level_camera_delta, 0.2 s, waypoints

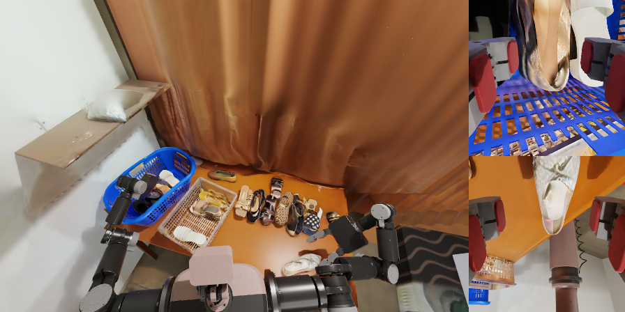R 396 1132 317, -55 82 -16, 27 0 -96, 106. L -537 1112 721, 5 89 46, 60 -39 70, 79. Camera 1268, -3 74 67, 100 4 0

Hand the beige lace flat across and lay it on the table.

R500500500500500500499 L500509505500500500501
